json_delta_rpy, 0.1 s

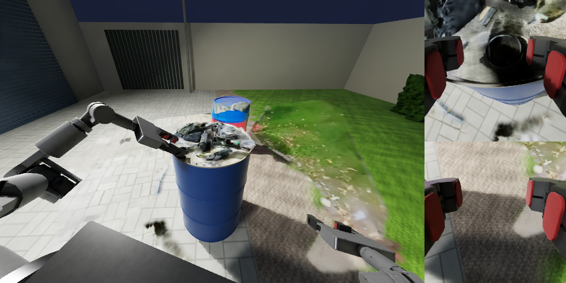R 705 -416 657, 75 -2 -67, -1 -100 2, 106. L 776 451 913, 62 -35 -70, -67 -70 -23, 106. Base. Head 18 33. Camera 127 16 1430, 80 26 -54, 31 -95 0

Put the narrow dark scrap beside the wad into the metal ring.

{"left": {"position": {"x": -0.2, "y": 0.7, "z": -0.8}}}
